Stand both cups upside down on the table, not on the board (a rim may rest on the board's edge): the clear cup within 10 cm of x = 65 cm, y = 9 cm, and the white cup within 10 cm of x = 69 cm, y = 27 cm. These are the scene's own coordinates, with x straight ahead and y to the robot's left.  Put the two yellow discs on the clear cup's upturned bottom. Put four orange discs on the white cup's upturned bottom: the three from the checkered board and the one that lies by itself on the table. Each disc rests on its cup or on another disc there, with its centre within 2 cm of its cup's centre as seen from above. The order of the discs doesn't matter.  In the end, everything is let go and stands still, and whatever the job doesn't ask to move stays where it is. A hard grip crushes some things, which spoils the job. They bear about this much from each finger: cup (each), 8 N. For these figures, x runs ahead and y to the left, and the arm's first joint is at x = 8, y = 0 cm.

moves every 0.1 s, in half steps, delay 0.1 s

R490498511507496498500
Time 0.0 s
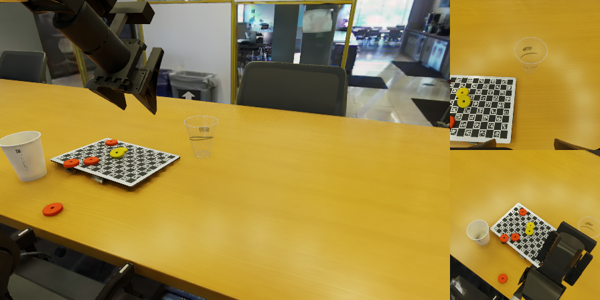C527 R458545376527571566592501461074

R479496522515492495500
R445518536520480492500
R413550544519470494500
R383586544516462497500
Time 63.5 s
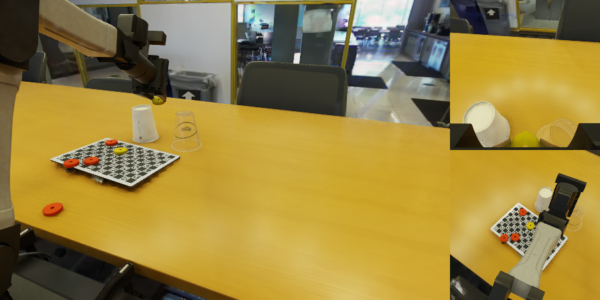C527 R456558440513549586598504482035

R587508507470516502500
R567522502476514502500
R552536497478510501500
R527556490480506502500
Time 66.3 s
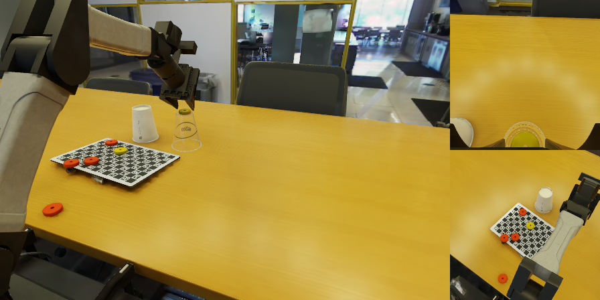C527 R472566443521564574596502471051

R500472500505500498500
R499446502510500495500
R482426498515496493500
R464406494520492490500
R427410479522486491508
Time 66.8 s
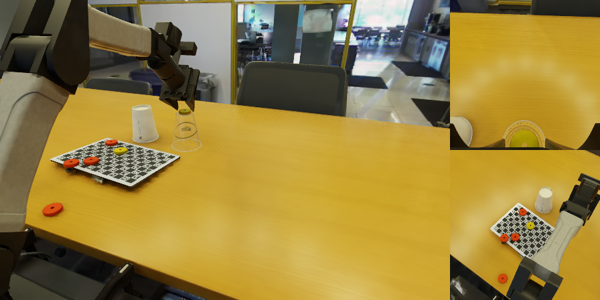C527 R471567441521565573596501471051

R396408476527480490508
R371430470526476492505
R362456471525472496500
R363486467523472500500
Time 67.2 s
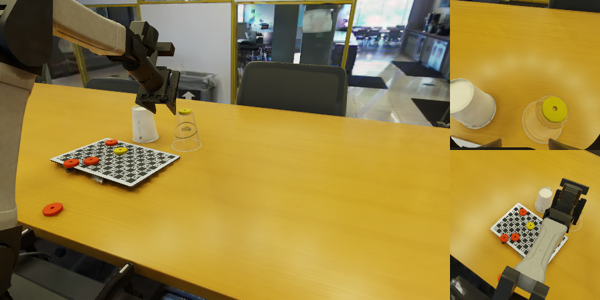C527 R455567432514565575598500481059

R368502465520472503500
R377506465521474507500
R383496470523476508500
R410476485525480509500
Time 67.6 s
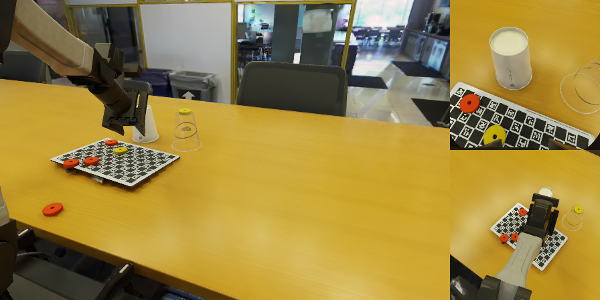C527 R437578421505568573600500493059

R430460499526486509500
R459454515524492510500
R473460518518496510500
R480458521516496510500
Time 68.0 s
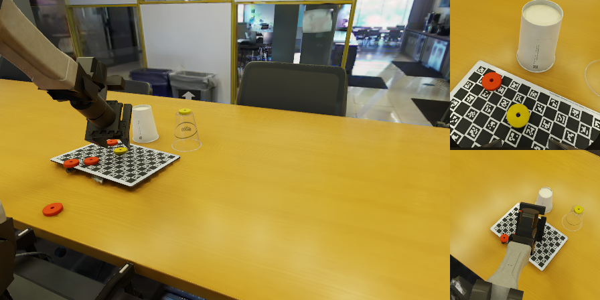C527 R427584414499569573600501501059

R480456521516496510500
R480456521516496510500
R480456521516496510500
R480456521516496510500
R480456521516496510500
R483458519514496507500
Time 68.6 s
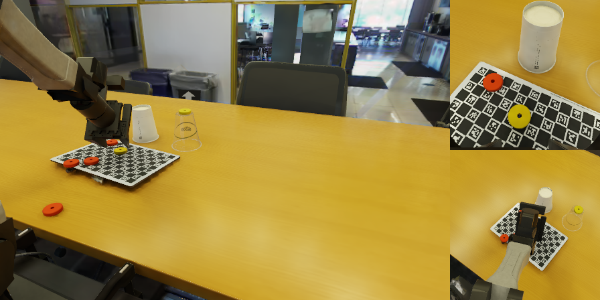C527 R427584415498568573600502501059

R486462516513498505500
R491470514510498501500
R495480509506498500500
R499492504
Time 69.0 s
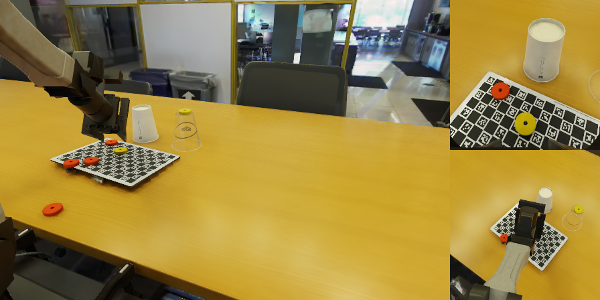C527 R425580417495564577600505502059

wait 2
R503502510
R502506518
R503516535501502498500
R502534547500502500500
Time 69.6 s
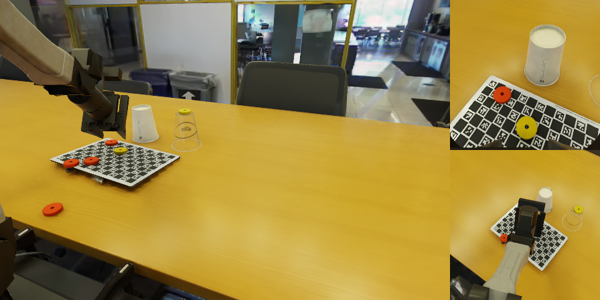C527 R424578418495562579600505503059

R501560545
R501580534494502500500
R501582515492500499500
R501574509494500500500
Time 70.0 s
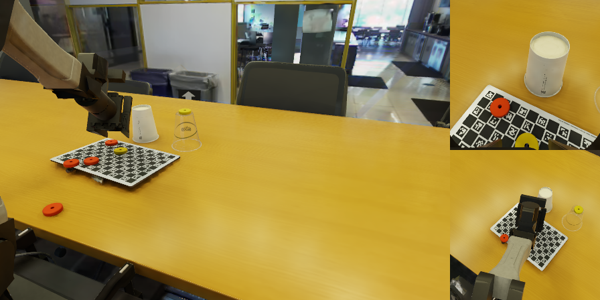C527 R424581424495560580600505503059

R502560505
R503556499494500500500
R503554492492500499500
R502556488490500499500
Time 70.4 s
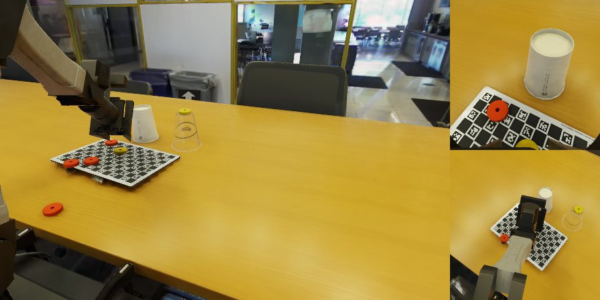C527 R424584427495559581600505503059

R501556485487500500500
R501558484487502500500
R501560484485500499500
R501560484485500499500
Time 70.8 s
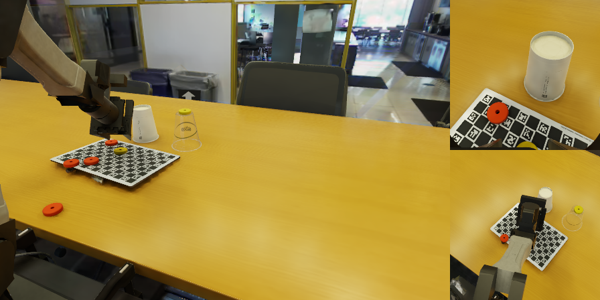C527 R424584427495558581600505503059

R502554482485500499495
R501534484490500499495
R501516490496500499495
R502504494498500499495
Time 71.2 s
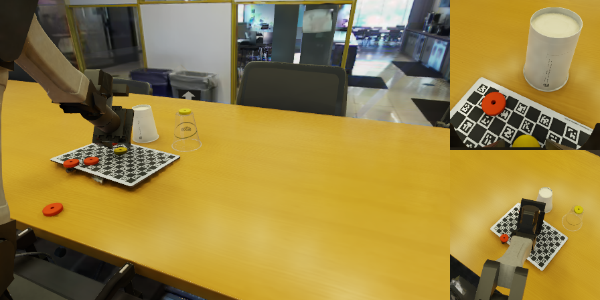C527 R424591426494562578600505503052

R501502496498500499495
R503500499500502500495
R501500498500502500495
R501500498500500500495
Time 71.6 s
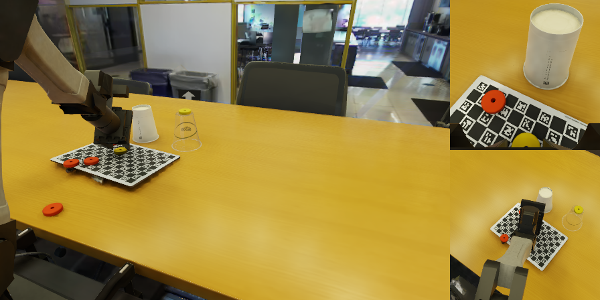C527 R424591425494563578600505503041

R503500499501500498495
R502498501501500498495
R502498501500502500495
R502498501500502500495
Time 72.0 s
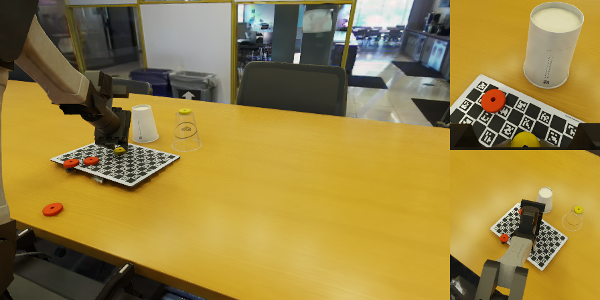C527 R424591425494563578600505503036

R500498500500500500495
R501476504504500499508
R502456507509500499500
R519424517513504498500
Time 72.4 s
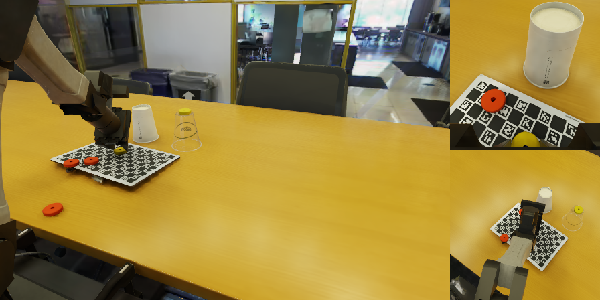C527 R424591425494563578600505503035

R537394528516508497500
R567366538516514497500
R592346551517518495500
R625350554513524494500
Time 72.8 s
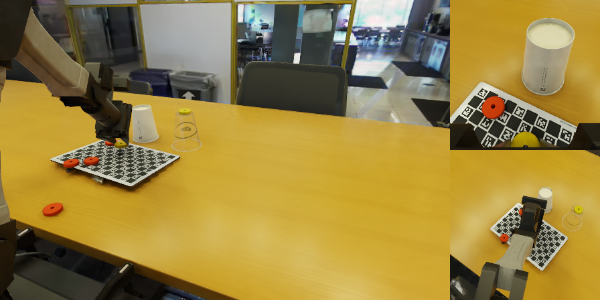C527 R427585428496561579600505501035

R637370544505526493500
R641392532498526493500
R639418525494526494500
R638458516489526496500
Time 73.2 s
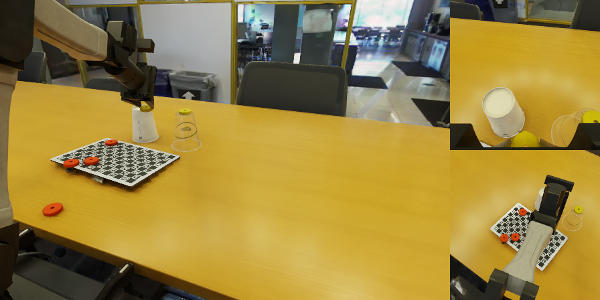C527 R447561439508553585599504488035

R636482510486526497500
R617504505486522497500
R598510505491520497500
R562528498492512497500
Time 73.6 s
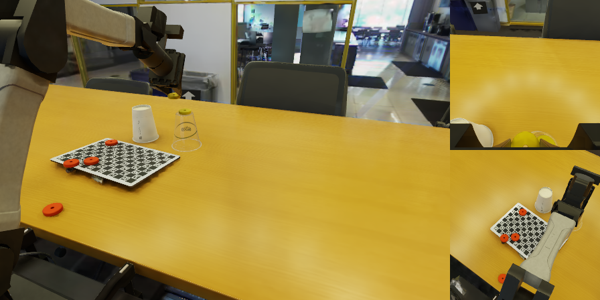C527 R466556444519553582597503476035

R537542496492508497500
R523538495494504498500
R519536494494504498500
R517530493494504498500
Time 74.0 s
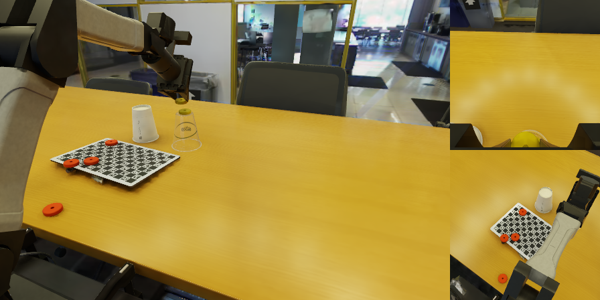C527 R469560443520556580596503473035

R514522496494502498500
R514514496
R515514499
R515514499
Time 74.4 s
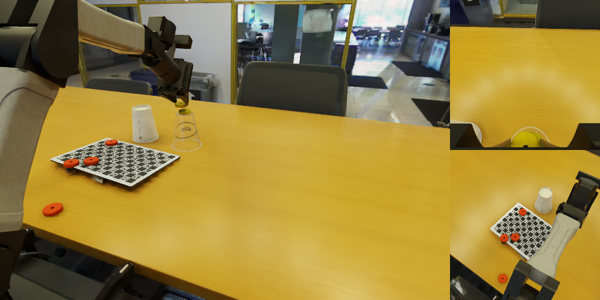C527 R469562443520557579596503473035

R516512497
R515512499
R513510498
R513508498
R513504498
